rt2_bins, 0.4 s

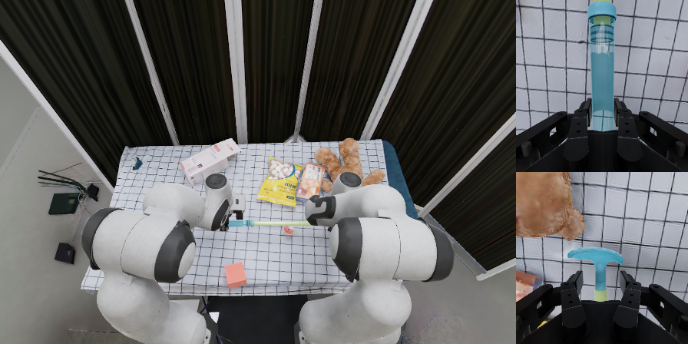R 402 -304 86, 0 0 -100, -100 -1 0, 50. L 397 123 81, 0 0 -100, -100 -2 0, 27. Camera -103 -13 1211, 56 0 -83, 0 -100 0

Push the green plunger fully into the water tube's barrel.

0 128 128 120 128 128 128 105 128 128 128 128 128 128 254
